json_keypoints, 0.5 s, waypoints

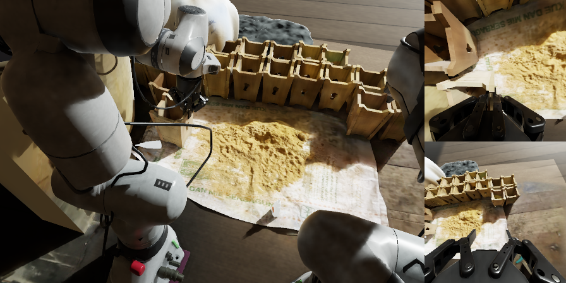R 347 -284 396, 45 2 -89, -6 -100 -5, 76. L 411 268 134, -9 9 -99, -10 -99 -8, 11. Camera -206 -27 845, 58 20 -79, 30 -95 -2
{"right": {"points": [292.4, -286.5, 502.6, 349.3, -236.2, 398.0, 343.7, -332.1, 393.1]}, "left": {"points": [421.4, 257.2, 253.0, 409.0, 252.9, 132.7, 412.2, 283.5, 135.2]}}

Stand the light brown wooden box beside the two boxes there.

{"right": {"points": [341.4, -191.9, 479.0, 396.1, -159.8, 372.3, 365.5, -214.3, 359.3]}, "left": {"points": [415.5, 256.8, 273.1, 405.5, 257.7, 153.1, 407.5, 277.5, 154.8]}}
